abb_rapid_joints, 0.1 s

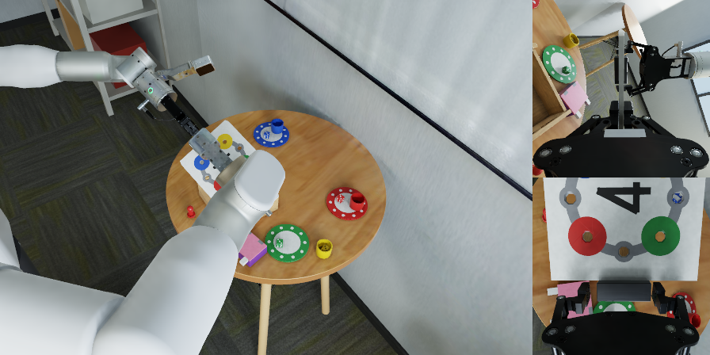R joints 98 45 -115 -91 37 9 32, 507 -98 185, 31 53 -79, 90 10 42, 65. L joints -35 42 42 -82 -94 47 -24, 475 49 223, 22 -94 -27, -37 -34 86, 4. Camera 223 -614 911, 35 56 -75, 86 -51 2
T_ROB_R: MoveAbsJ [97.7,45.2,-114.6,-90.6,36.6,9.5,31.5], vmax, fine, tool0;
T_ROB_R: g_MoveTo 65.4;
T_ROB_L: MoveAbsJ [-34.6,42.4,42.1,-81.9,-94.2,46.6,-23.9], vmax, fine, tool0;
T_ROB_L: g_MoveTo 4.0;

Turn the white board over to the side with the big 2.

T_ROB_R: MoveAbsJ [100.7,49.4,-114.6,-93.4,36.1,9.3,34.2], vmax, fine, tool0;
T_ROB_R: g_MoveTo 65.9;
T_ROB_L: g_MoveTo 0.0;
